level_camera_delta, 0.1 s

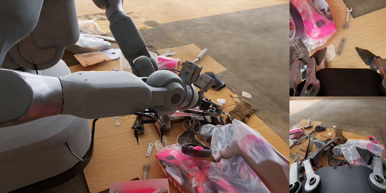R 224 499 637, 59 59 55, 67 2 -74, 101. L 27 704 648, 8 82 -57, -100 3 -9, 89. Camera 718, 1 59 81, 100 -1 0

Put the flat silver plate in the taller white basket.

L500517494501501500501
